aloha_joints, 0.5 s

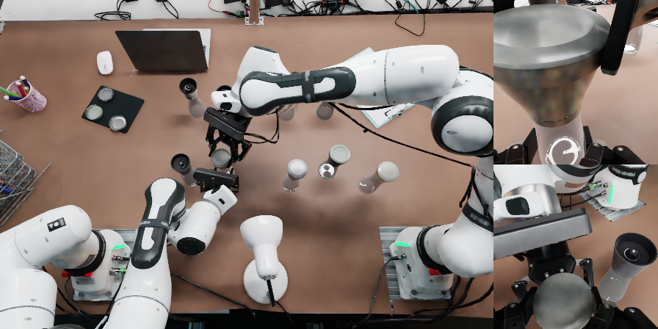R joints 19 43 44 -94 20 125 -103, 261 119 182, -59 40 -70, 56 83 0, 65. L joints 28 -60 -116 -157 -8 191 -86, 264 118 67, 77 -17 -61, -21 -98 0, 53. Camera -44 18 1044, 32 2 -95, -1 -100 -2
[0.484, -1.049, -2.033, -2.739, -0.134, 3.329, -1.501, 0.60, 0.333, 0.751, 0.772, -1.635, 0.344, 2.176, -1.800, 0.74]

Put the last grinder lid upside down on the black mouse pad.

[0.483, -1.037, -2.032, -2.743, -0.133, 3.328, -1.496, 0.14, 0.335, 0.751, 0.773, -1.634, 0.343, 2.177, -1.797, 0.28]
